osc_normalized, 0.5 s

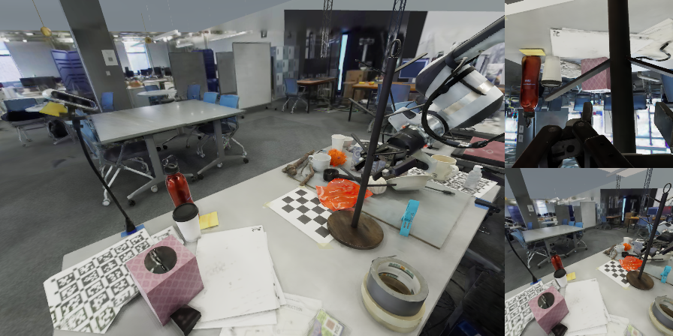R 633 -108 225, 31 83 -47, -94 35 1, 60. Camera 428 455 517, 71 -54 -46, -63 -78 -5

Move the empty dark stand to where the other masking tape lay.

[0.000, 0.001, 0.002, 0.000, 0.000, 0.000, -0.39]
